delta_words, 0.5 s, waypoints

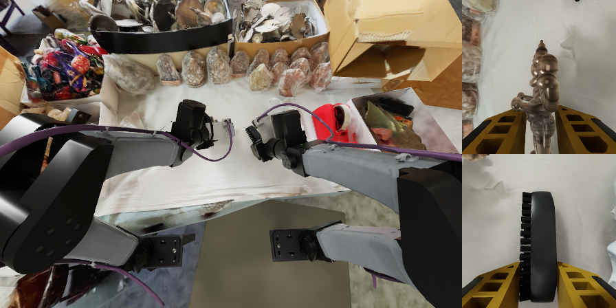R 112 551 259, -27 83 49, 88 0 48, 30. L -53 539 317, 34 70 63, 23 59 -77, 25. Camera 568, 2 93 38, 100 -2 0

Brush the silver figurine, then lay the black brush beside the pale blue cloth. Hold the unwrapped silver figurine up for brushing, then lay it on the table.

R right 0 close 3 L right 1 down 1 away 3 tipaway 1 close 9
